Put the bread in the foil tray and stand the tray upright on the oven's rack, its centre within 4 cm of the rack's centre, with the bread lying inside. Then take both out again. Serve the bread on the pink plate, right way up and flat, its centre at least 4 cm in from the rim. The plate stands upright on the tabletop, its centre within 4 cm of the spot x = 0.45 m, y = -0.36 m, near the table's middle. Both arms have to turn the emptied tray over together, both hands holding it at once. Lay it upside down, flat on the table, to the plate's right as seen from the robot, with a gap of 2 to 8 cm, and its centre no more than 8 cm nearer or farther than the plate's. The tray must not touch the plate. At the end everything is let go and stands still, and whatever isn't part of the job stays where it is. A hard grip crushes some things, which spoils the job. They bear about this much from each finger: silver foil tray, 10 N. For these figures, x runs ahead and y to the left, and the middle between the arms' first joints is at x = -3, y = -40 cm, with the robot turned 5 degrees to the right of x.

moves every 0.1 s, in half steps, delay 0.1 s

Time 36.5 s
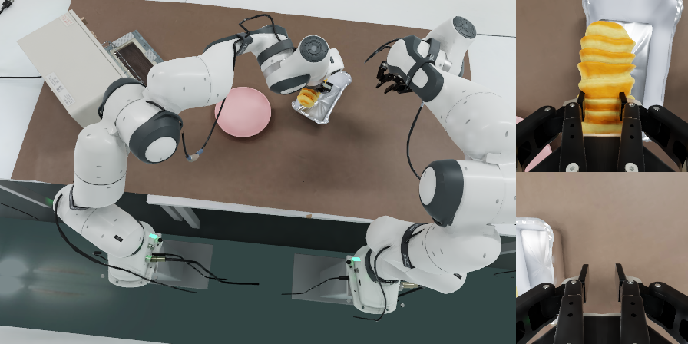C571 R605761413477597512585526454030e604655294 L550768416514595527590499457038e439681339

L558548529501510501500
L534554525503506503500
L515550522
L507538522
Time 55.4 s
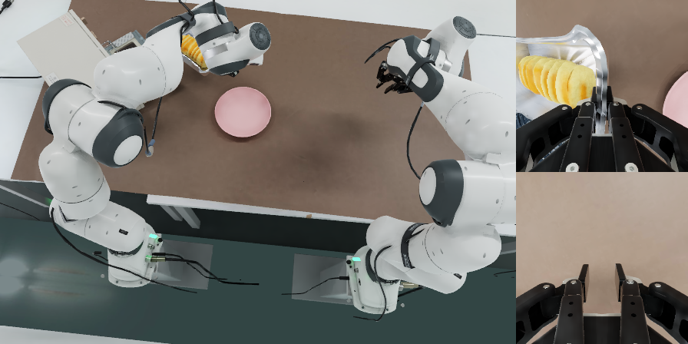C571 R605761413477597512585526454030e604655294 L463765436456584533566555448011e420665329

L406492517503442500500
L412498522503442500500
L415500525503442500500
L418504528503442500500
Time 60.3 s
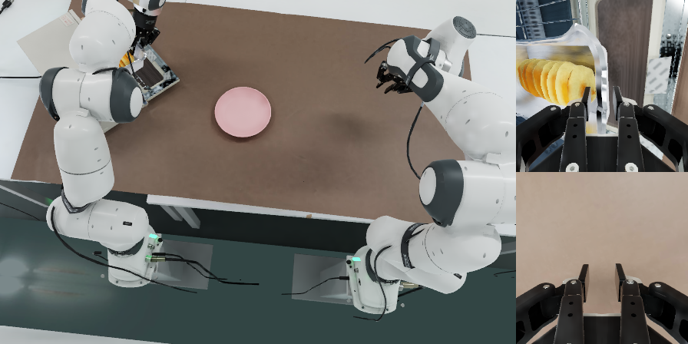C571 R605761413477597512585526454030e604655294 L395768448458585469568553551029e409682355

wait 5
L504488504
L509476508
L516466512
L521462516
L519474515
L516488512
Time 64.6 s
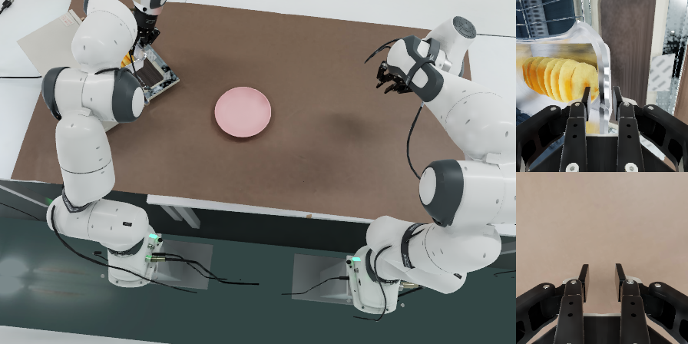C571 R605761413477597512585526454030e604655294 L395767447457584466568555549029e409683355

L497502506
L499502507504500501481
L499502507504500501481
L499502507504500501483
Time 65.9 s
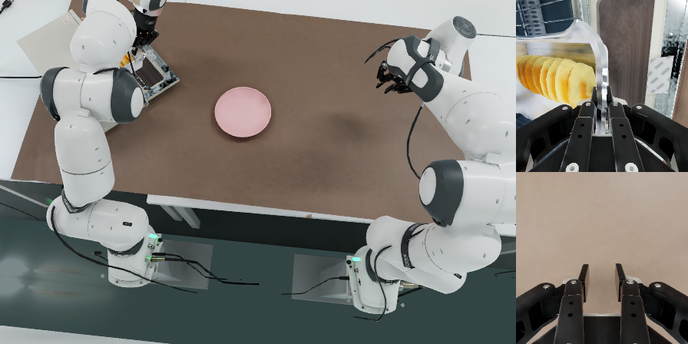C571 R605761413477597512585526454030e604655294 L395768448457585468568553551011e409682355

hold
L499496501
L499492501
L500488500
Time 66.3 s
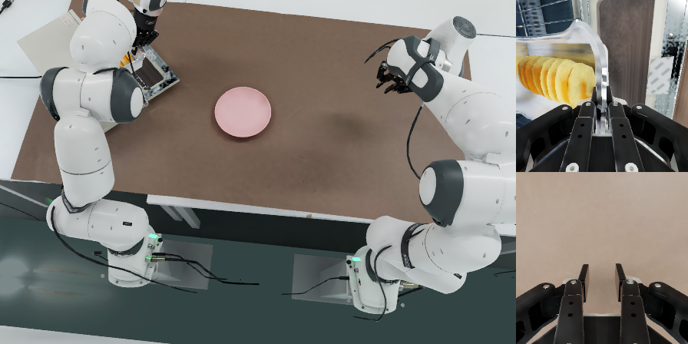C571 R605761413477597512585526454030e604655294 L395768448457584468568554550011e409682354

L500484500
L500486500
L501490499
L520492502497504500500
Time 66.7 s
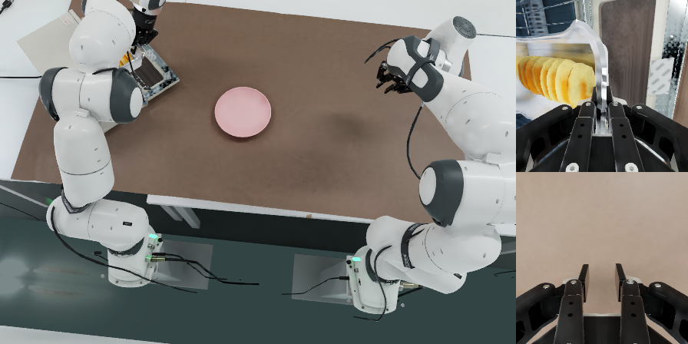C571 R605761413477597512585526454030e604655294 L394766448457585469568553551011e409681354

L538494505497510500500
L554494509497514500500
L563494508497518500500
L565492506497522500500
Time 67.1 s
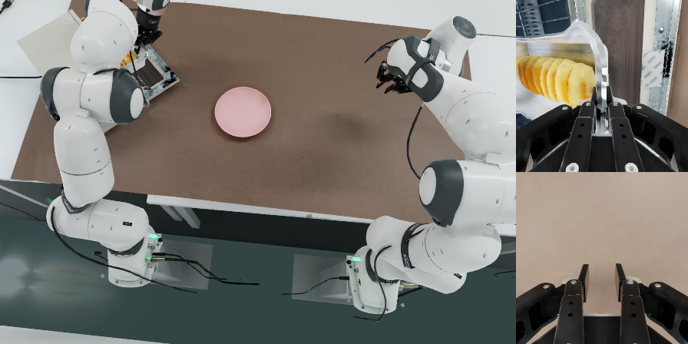C571 R605761413477597512585526454030e604655294 L399766448456585471570553548011e410681354

L561490504496524502500
L552490502496524502500
L534492501497518500500
L525492499497516500500
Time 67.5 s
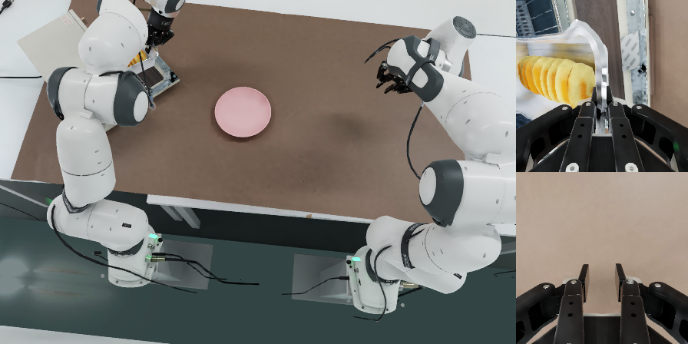C571 R605761413477597512585526454030e604655294 L408766449453584474573554542011e413681353

L520494496497516500500
L520494496497516500500
L522494496497516500500
L522494496497516500500
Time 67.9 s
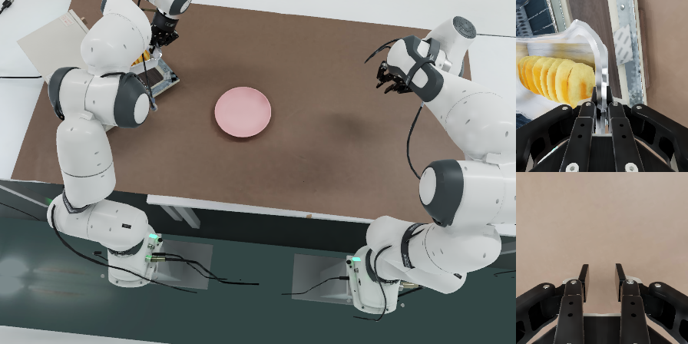C571 R605761413477597512585526454030e604655294 L411765448451584477575554538011e414680352

L521494498497514500500
L521496498497514500500
L514496499499512499500
L510496501499510499500
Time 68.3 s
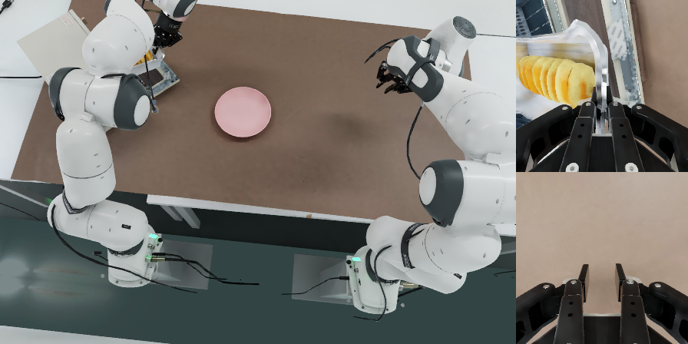C571 R605761413477597512585526454030e604655294 L414765447450584479577554534011e415679351

L504496501499508499500
L503496503497506500500
L503496503497506500500
L503498503497506500500
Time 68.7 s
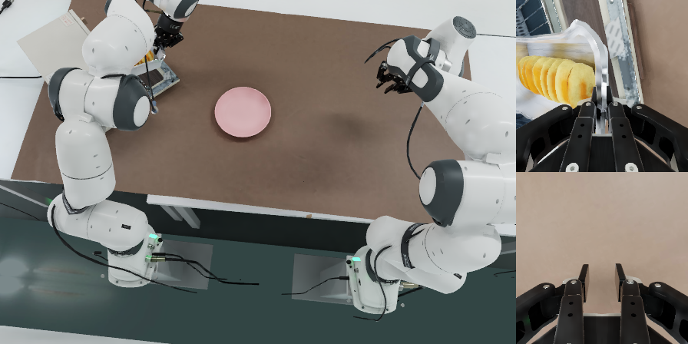C571 R605761413477597512585526454030e604655294 L414765447450584479577554533011e415679350

L503498503
L502498504
L499498504
L497498503
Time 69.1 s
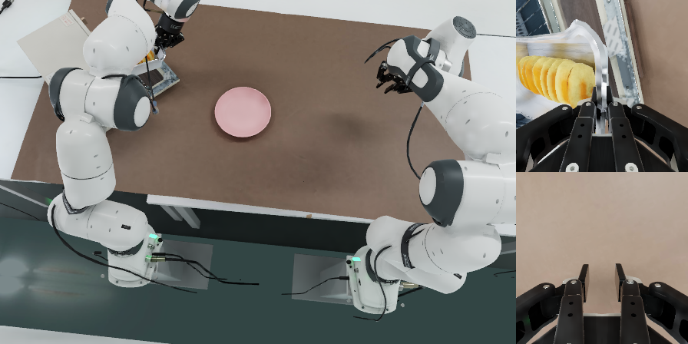C571 R605761413477597512585526454030e604655294 L415765447449584480578555531011e415679350

L499498504
hold
hold
hold
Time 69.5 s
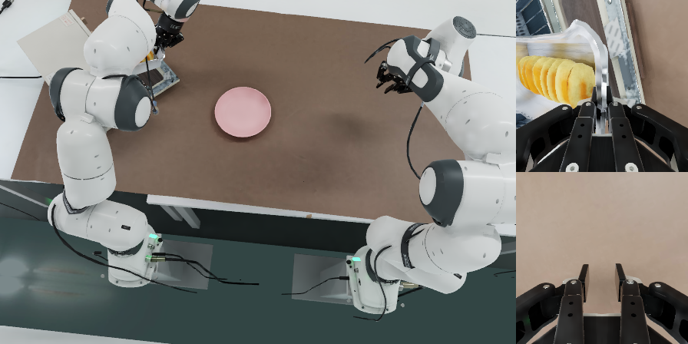C571 R605761413477597512585526454030e604655294 L415765447449584480578555530011e415679350

hold
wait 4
L529502492500514500500
L559500483499530501500
L556500483500528503500
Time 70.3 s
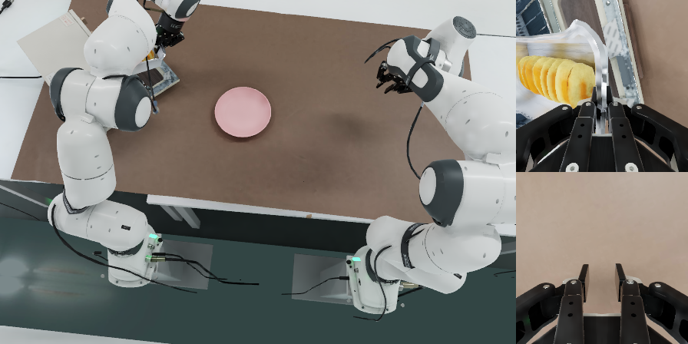C571 R605761413477597512585526454030e604655294 L416764448449584481579554528011e416679350

L565498473500536503500
L568494467500542503500
L569492463501550501500
L570490459501552501500
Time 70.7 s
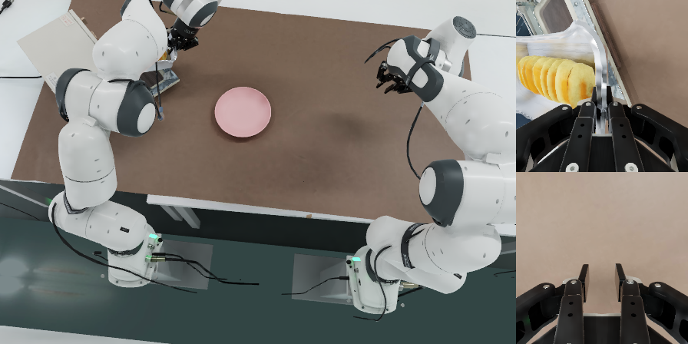C571 R605761413477597512585526454030e604655294 L428765447446583491582555513011e419677347

L567488456501554501500
L565488456501554501500
L562492459501554501500
L561494460501554501500
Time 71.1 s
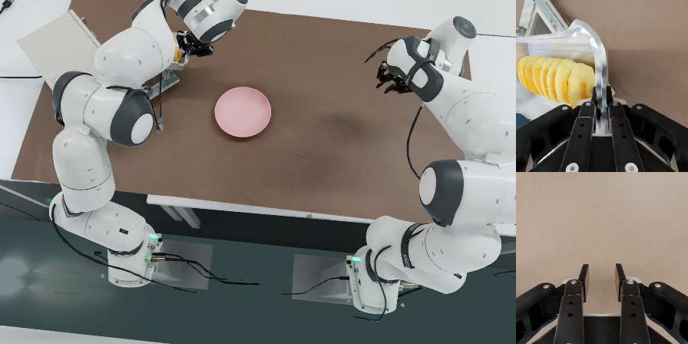C571 R605761413477597512585526454030e604655294 L441764443445583506583555490011e421672340

L563496463501554501500
L568496464501554501500
L572496466501554501500
L574496467503554500500
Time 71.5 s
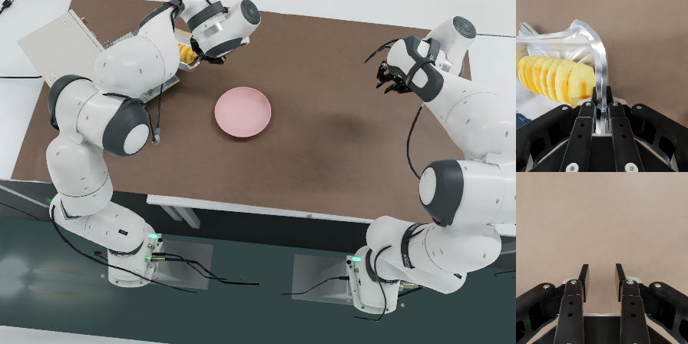C571 R605761413477597512585526454030e604655294 L452764440449583520577555468011e421668334

L576496470503554500500
L578496471503554500500
L581496471501554501500
L582496472501554501500
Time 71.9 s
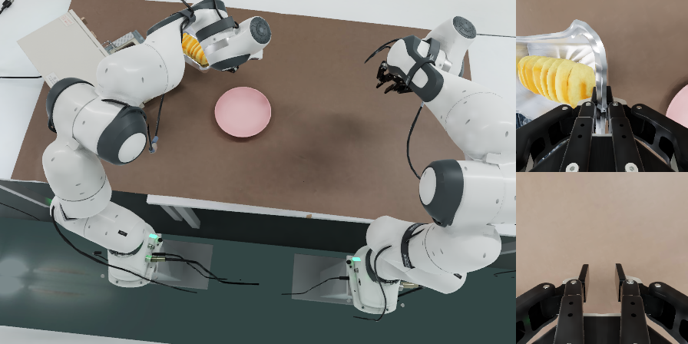C571 R605761413477597512585526454030e604655294 L466764438457584534565555448011e421666331

L584496471501554501500
L584496474503554500500
L582498472503554500500
L581498471503552500500
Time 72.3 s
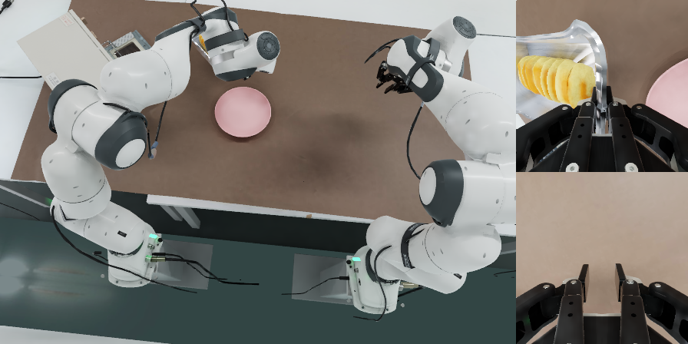C571 R605761413477597512585526454030e604655294 L481765436468584544548555431011e422665329

L581498468503552500500
L579500467503552500500
L579500464503554500500
L578502463503554500500
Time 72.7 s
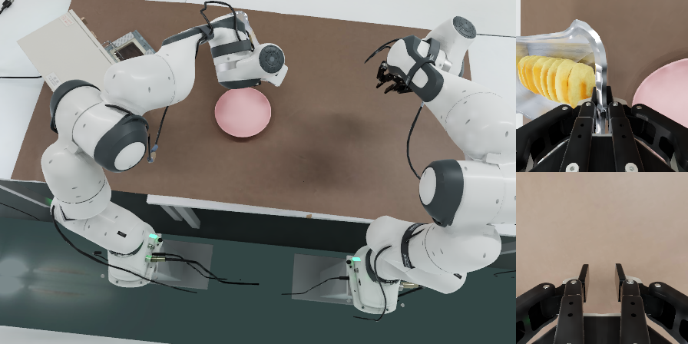C571 R605761413477597512585526454030e604655294 L495765433482584552528555421011e423665328

L576504461503552500500
L575506460503552500500
L572510457500552500500
L573514456500552500500
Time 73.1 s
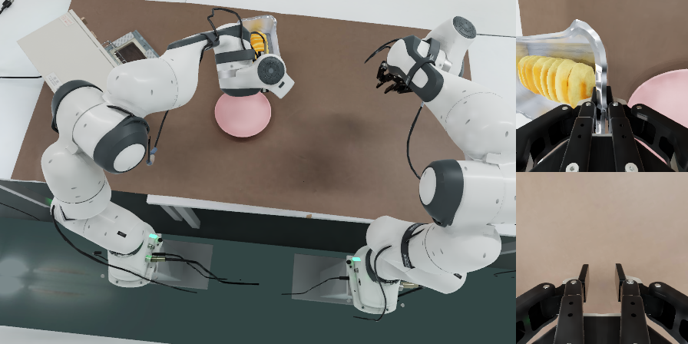C571 R605761413477597512585526454030e604655294 L507766429496583555505555417011e423665327

L572518454500552500500
L572522454501552499500
L570526450500552497500
L568528449500552497500
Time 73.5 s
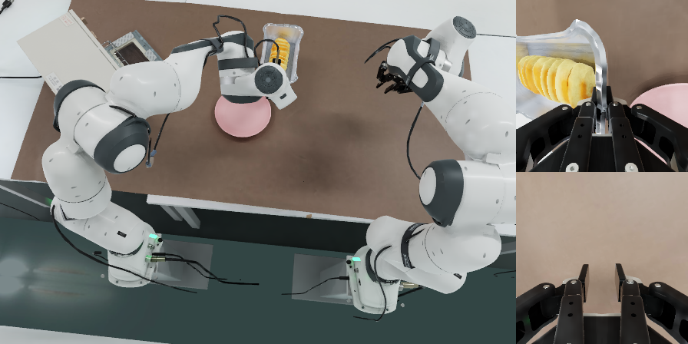C571 R605761413477597512585526454030e604655294 L518768423511583554481556419011e424666328

L566530446499554499500
L563530446497554497500
L563530446498552496500
L563528446498552496500
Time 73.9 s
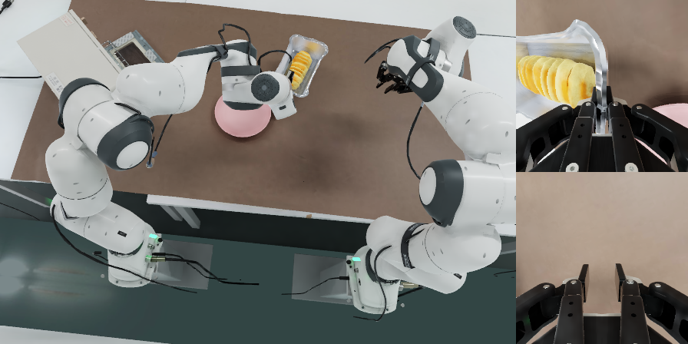C571 R605761413477597512585526454030e604655294 L529772416525583549459555428011e425667330

L560534446497548497500
L554536452496542496500
L542530463496532496500
L531532475494520495500
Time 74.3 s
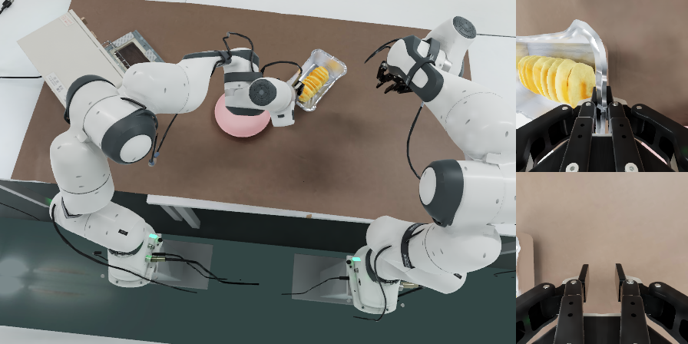C571 R605761413477597512585526454030e604655294 L537777409535584542442555440011e426670334

L522528485494512495500
L519526491496508496500
L518514495497506494500
L515512498497504494500
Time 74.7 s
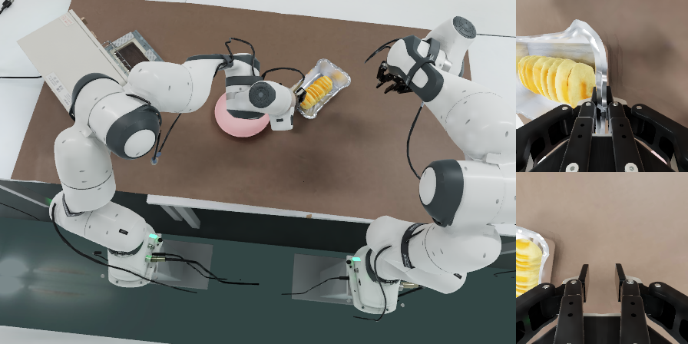C571 R605761413477597512585526454030e604655294 L539783406538585538437553443011e427672337

L514510499497502494500
L513512498
L511514499
L513514501
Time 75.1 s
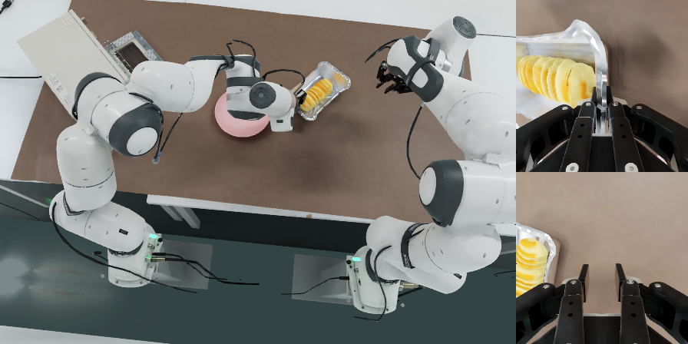C571 R605761413477597512585526454030e604655294 L539785406538585537436552444011e428674339

L513512501497498494500
L514508499497498494500
L515502498497498494500
L514498499498498493500
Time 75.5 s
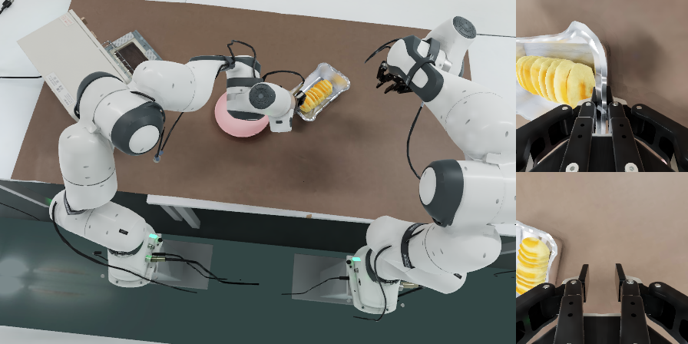C571 R605761413477597512585526454030e604655294 L539787406538585536435552444011e428675340

L513498498498498493500
L513496498500498494500
L511498497498496493500
L510498498498496496500
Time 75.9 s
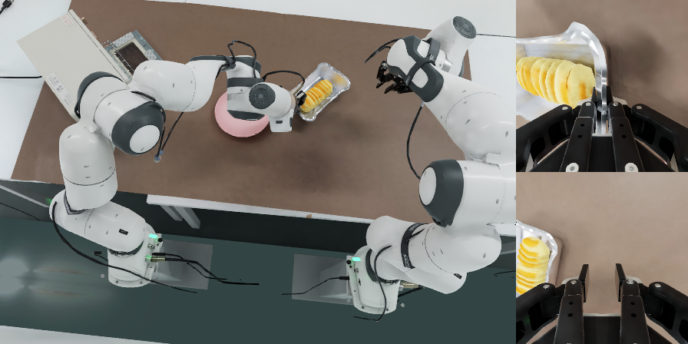C571 R605761413477597512585526454030e604655294 L539787406538585536436553444011e428675340

L507498498
L506500500
hold
hold
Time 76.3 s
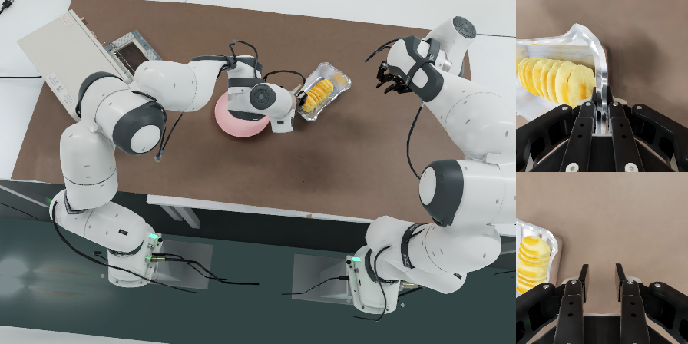C571 R605761413477597512585526454030e604655294 L541787406539585536437553443011e428675341

hold
hold
hold
L497500500500500500521
L497500500500500500521
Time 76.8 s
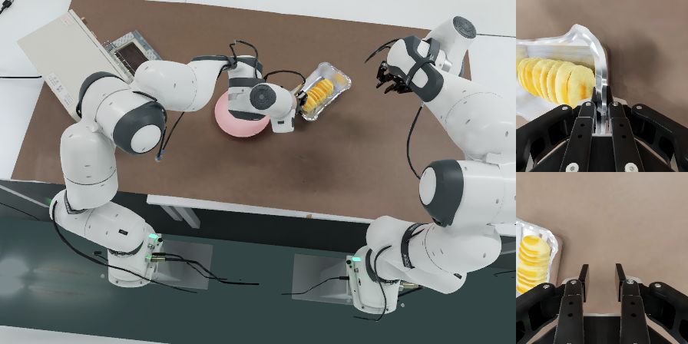C571 R605761413477597512585526454030e604655294 L541787406539585536437553443012e429676341

L497500500500500500519
L497500500500500500506
hold
hold
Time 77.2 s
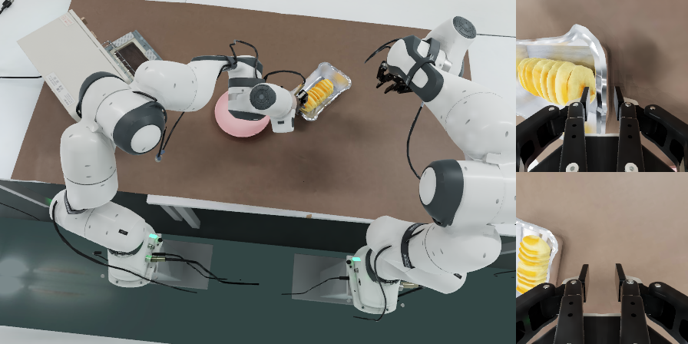C571 R605761413477597512585526454030e604655294 L541787406539585536438553443032e428675340

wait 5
L487474488
L476448478
L468418470
L456396465
L458406469496488502538
L461428478490476502538
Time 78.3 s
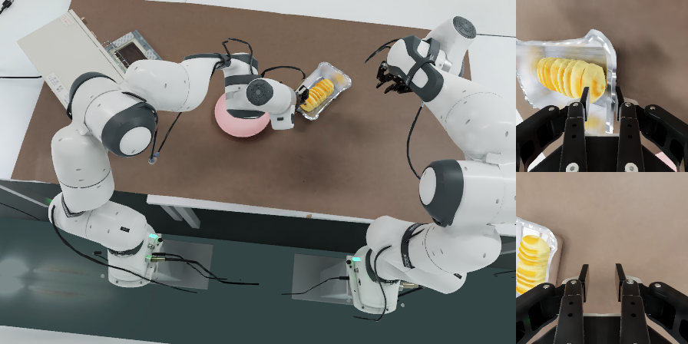C571 R605761413477597512585526454030e604655294 L541777404542583536440555442032e425671337

L472460480485466502537
L484482482480458498523
L492496485477454495510
L498500487476454494500
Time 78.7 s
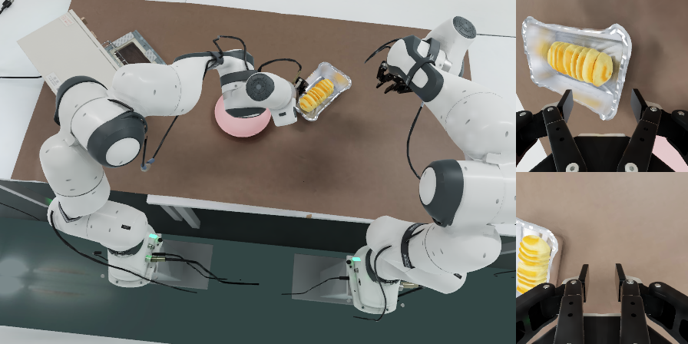C571 R605761413477597512585526454030e604655294 L538770403538585537452552430070e422667331

L502498491476452494500
L505496494477452493500
L507498495477452493500
L510500495476452491500
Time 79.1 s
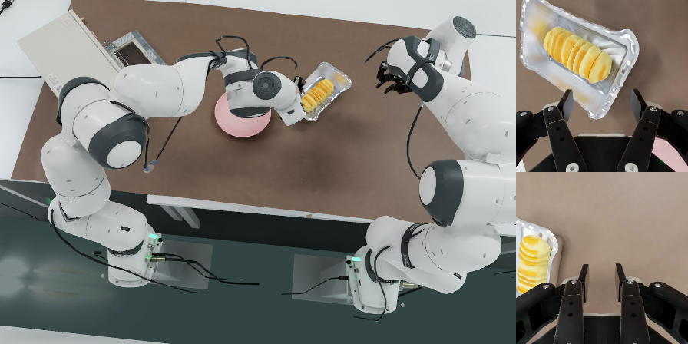C571 R605761413477597512585526454030e604655294 L538770403533587537473546415070e423667330

L510502495474452493500
L513502495474454493500
L515504495474454493500
L517506494473454491500
